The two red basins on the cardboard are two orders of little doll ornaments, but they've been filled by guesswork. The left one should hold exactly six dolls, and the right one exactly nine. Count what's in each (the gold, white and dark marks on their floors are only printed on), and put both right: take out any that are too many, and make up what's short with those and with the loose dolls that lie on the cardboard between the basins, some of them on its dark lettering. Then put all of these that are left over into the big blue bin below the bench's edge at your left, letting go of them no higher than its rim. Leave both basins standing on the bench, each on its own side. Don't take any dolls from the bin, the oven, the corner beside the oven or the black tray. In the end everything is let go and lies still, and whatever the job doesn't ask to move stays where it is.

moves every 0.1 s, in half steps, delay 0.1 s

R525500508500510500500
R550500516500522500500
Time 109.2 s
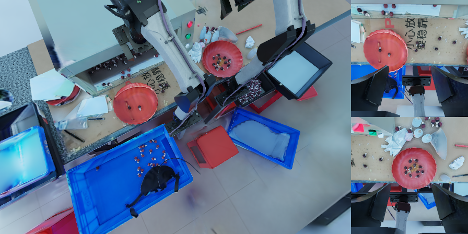C575 R561626399476588540586500551087 L468624344475587541586501551087

R589500524500538500500
R616500525500548500500
R631500517500554500500 L512510515503492503500
R633500509500554500500 L525520531508484508500
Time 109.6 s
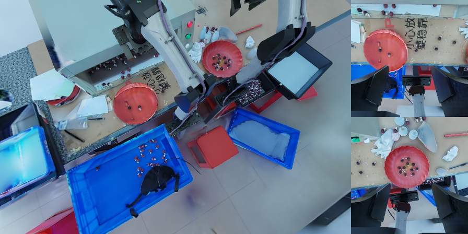C575 R576626403485588544595500531087 L468624344474587541586501551087

R629500497500552500500 L568544553508492506492
R629500489500552500500 L602552564512504505492
R628500477500552500500 L625560573509518502487
R626500467500554500500 L629568576508524498492
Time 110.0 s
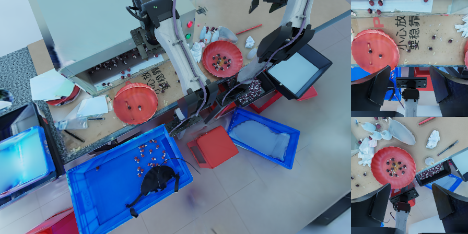C575 R598626402500588547600500499087 L482634351477588541589502546078

R617500459500550500500 L631576581501530498487
R608500455500548500500 L633586581497536497491
R582500460500538500500 L637588582495540497486
R562500467500528500500 L639596579491544496491
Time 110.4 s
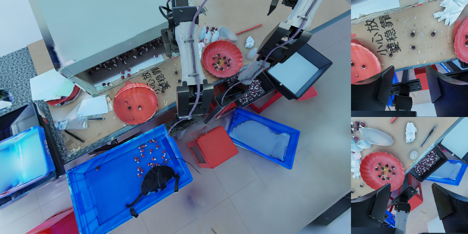C575 R618626396514588545595500470087 L505647361488590542597502524063

R532500481500514500500 L642590576491546496487
R516500492500506500500 L646584575493548496492
R503500497 L650578574495550495487
L655570579497552495492
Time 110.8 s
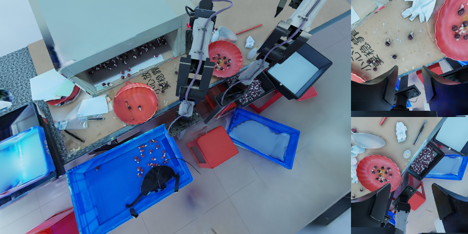C575 R624626393518588543592500462087 L527664372498594534600503497047

L654566575496550493495
L652570566494546493500
L637574551491536496500
L627574541491528498500
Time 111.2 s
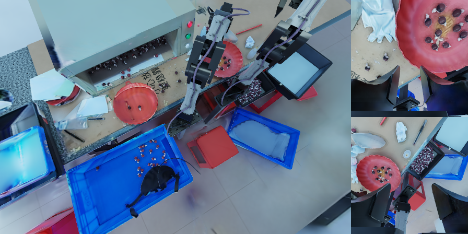C575 R624626393518588543592500461087 L550677383506595529596502474041

L595556533493516498500
L569540527498506499500
L539518516
L523506508
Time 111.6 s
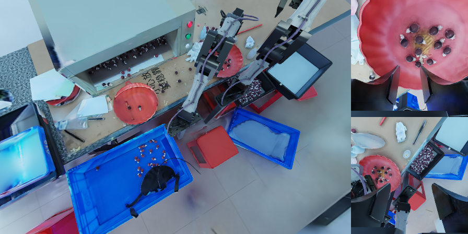C575 R624626392518588543592500461087 L564686389508596526594502465041

L513502503
L513504501
L513504501
L513504501
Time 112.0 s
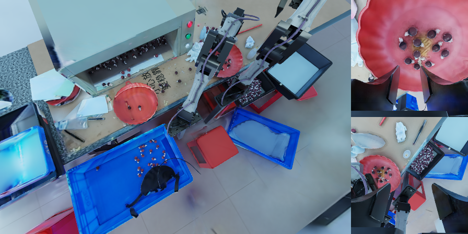C575 R624626392518588543592500461087 L565687389508596526594502465041

L510504499
L505504497
L503504495
L499502496
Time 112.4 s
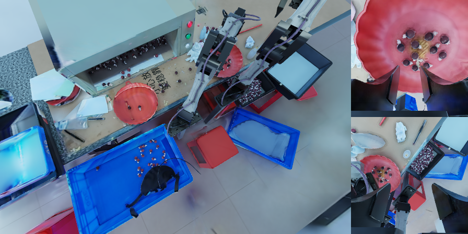C575 R624626392518588543592500461087 L566687390508596526594501466041

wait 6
L512518499499512498500
L523538500501522496500
L528552497499524496500
L527558493499524496500
L517548493499518498500
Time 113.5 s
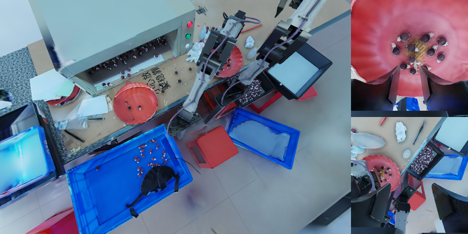C575 R624626392518588543592500461087 L569691389511596525592500460041

L510536497501512498500
L501526504502506499500
L495526503501500502500
L492522502
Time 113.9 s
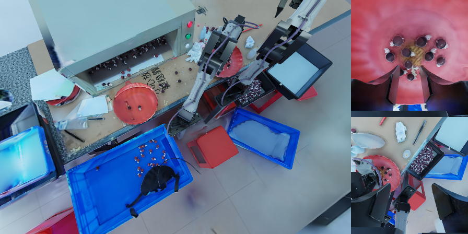C575 R624626392518588543592500461087 L570695389512596524590499457041

L492518500
L494512502
L494510502
L494510502
L494510502
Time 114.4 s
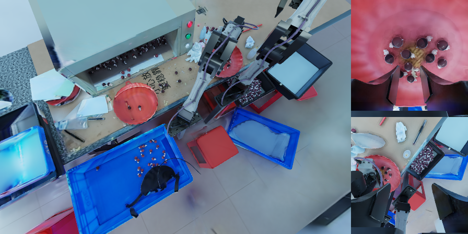C575 R624626392518588543592500461087 L570697389512597523590499457041

L494510502
L494506502
L495504503
L494502502
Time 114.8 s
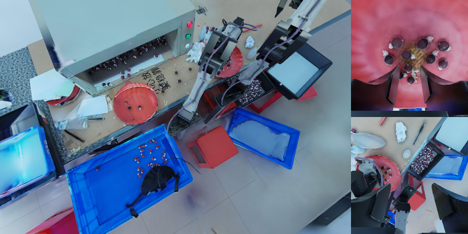C575 R624626392518588543592500461087 L570698389512597523590499457041

L496502501
hold
hold
hold
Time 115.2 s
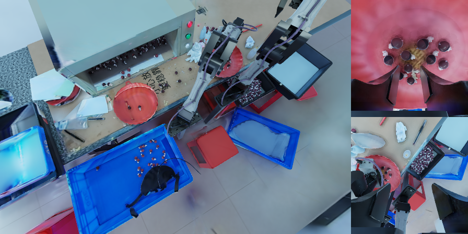C575 R624626392518588543592500461087 L570698388512597523590499457041

L498498501500500500469
L498498501500500500469
L500498500500500500480
L500498500500500500493
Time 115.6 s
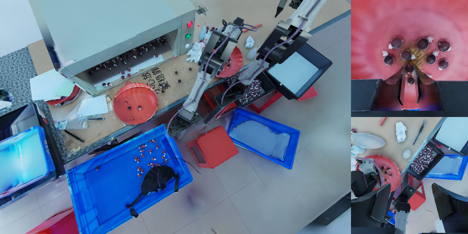C575 R624626392518588543592500461087 L570698388512597523590499457017

L500498500500500500493
L500498500500500500493
L489462490498500501490
L480426478495502503490
L444396459495494503490
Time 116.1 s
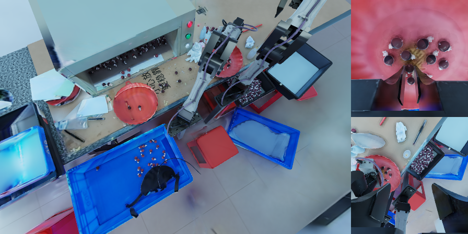C575 R624626392518588543592500461087 L570698388511597522590500456017

L412364447499488502490
L377356435504478499490
L356372426505474497490
L348410416504472499490
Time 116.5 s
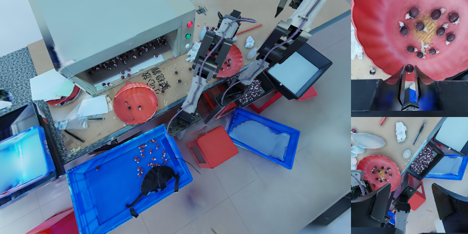C575 R624626392518588543592500461087 L557683381509597523593500462017

L346438408502472499490
L347456406502472499490
L349462407503472497490
L354470410505472497490
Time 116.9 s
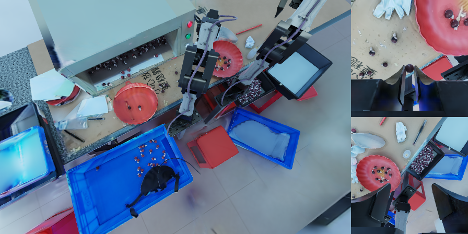C575 R624626392518588543592500461087 L531674368504597525598501480017

L361478411504474493490
L365488411506474492490
L366494415507474494490
L366500422511476495490
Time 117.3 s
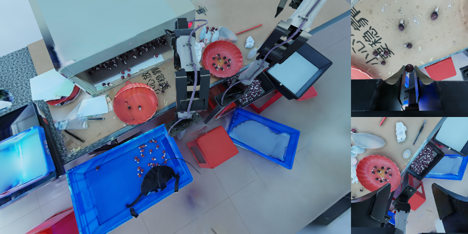C575 R624626392518588543592500461087 L505673355499596528600501501017

L362502433514476498490
L356512439517478502490
L350518449520480505490
L346526450519482508490
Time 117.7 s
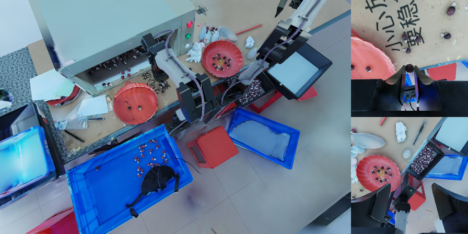C575 R624626392518588543592500461087 L479676341493596528597500524017

L342536451517482508490
L346544450514484507490
L344544450515486510490
L368542462515490510490
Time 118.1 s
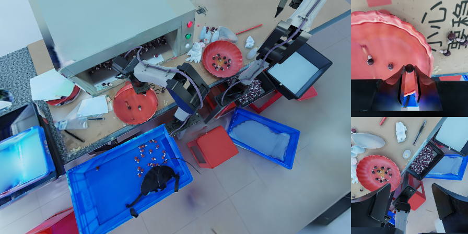C575 R624626392518588543592500461087 L455685327488595527591500541017

L384540475516494512490
L427538490511496510490
L460536496505496505490
L477516506505498505490
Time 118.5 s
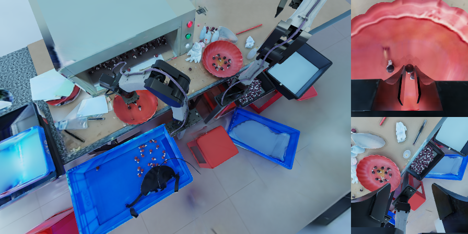C575 R624626392518588543592500461087 L441695320486595527588499548017

L487504505505498503490
L493498504505498503490
L495496503
L497496503
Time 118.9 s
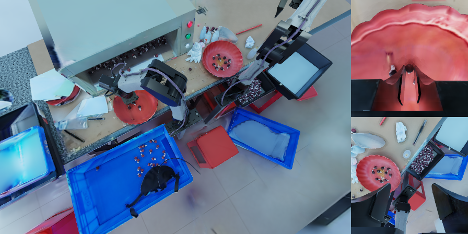C575 R624626392518588543592500461087 L439697320485595527588500548017

L498496501
L499496502
L501496502
L501496504
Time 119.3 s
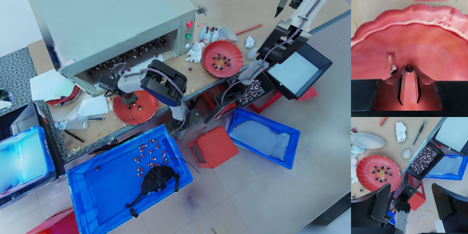C575 R624626392518588543592500461087 L438697320484595527587501549017

L503496503
L503496503
L502496501
L501496502
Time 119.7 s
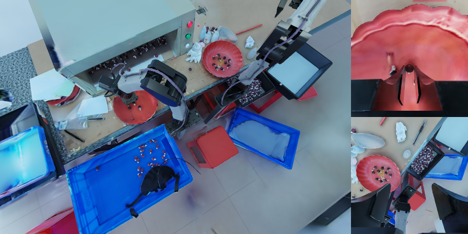C575 R624626392518588543592500461087 L439697320485595528587500548017

L498496501
L498496501
L498496501
L498496501
L498496501
L498496501
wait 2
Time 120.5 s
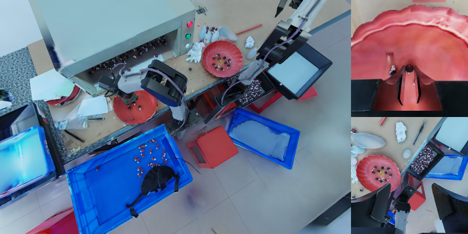C575 R624626392518588543592500461087 L439696320484594529587500548017

hold
hold
L506498498499500498515
L509496496498498494515
L527470499498494492513
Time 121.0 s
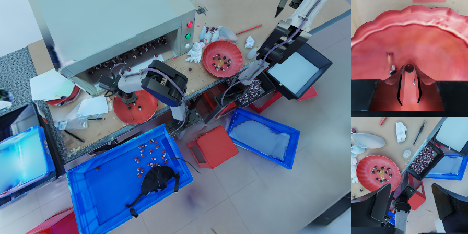C575 R624626392518588543592500461087 L439696320484594529587500548024

L542444503496488491500
L588428512493484489500
L625426521489482490500
L656438533487482491500
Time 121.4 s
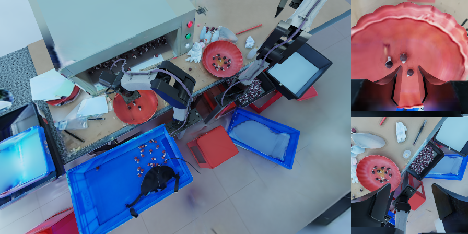C575 R624626392518588543592500461087 L444688322482594530585499553031

L672456531485478491500
L665470531486476493500
L657474531487472497500
L648474537490470501505
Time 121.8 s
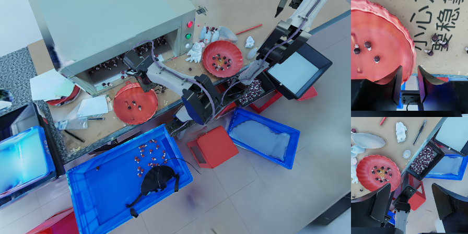C575 R624626392518588543592500461087 L470677333481593531584500554031

L644474543495468503505
L640478552495470505500
L636474561500470508500
L634474570503472512500
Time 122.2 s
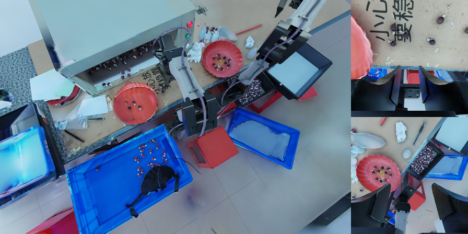C575 R624626392518588543592500461087 L497673343482593531584498554035

L637484572503474512500
L638496567501476512500
L640500567501478512500
L640508569502482514505
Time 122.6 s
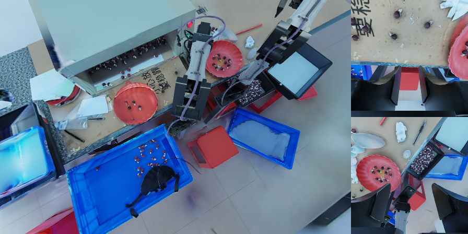C575 R624626392518588543592500461087 L524671356481593533583497556035

L642514568504484514505
L642528566504486514500
L641538564505488513500
L630556561505492513500
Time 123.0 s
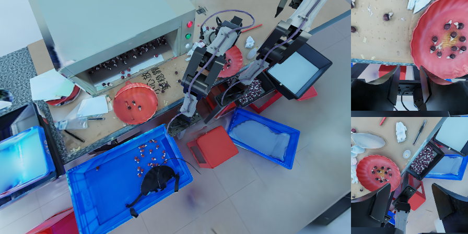C575 R624626392518588543592500461087 L552673368481592534582496557040

L621568557505494513500
L584572538499500513500
L557568526495504512500
L524546512497504511500
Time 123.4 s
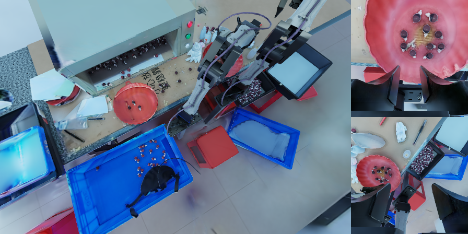C575 R624626392518588543592500461087 L571682376480592534582496558040

L513526509501502510500
L507516504500502508500
L507514502500502508500
L507514502500504508500
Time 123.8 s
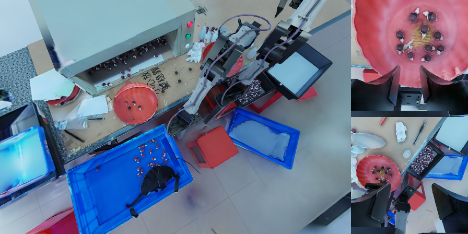C575 R624626392518588543592500461087 L573685377480592533582497558040

L504516501501504510500
L502516499501502510500
L496512499500502508500
L492504502502500506500
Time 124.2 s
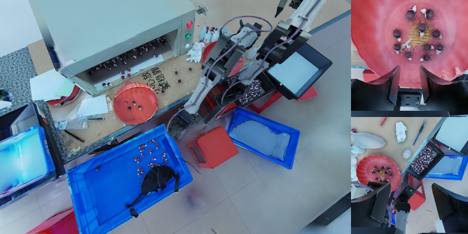C575 R624626392518588543592500461087 L575687377479592533583499556040

L492498502
L494498502
L496498499
hold
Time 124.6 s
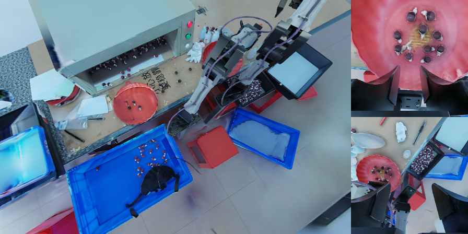C575 R624626392518588543592500461087 L574687377477591534583500556040

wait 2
L494518500
L490538501
L488554503
L489562507
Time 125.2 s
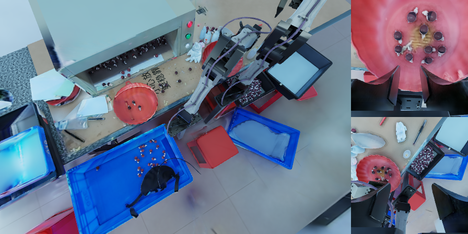C575 R624626392518588543592500461087 L573689377476591534583501556040

L497552511
L495546512
L494532510
L492524508
